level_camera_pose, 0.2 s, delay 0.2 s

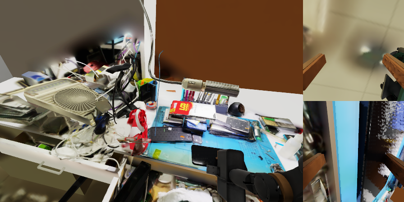R 251 526 298, 10 81 58, 16 -59 79, 72. L -418 913 -128, 0 99 15, 100 0 2, 72. Base. Camera 529, 0 57 82, 100 0 0
R563631325510581558516441579072 L396728218500599515600500502072 B500500500

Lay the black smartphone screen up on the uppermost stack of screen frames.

R562632321512575565514434574072
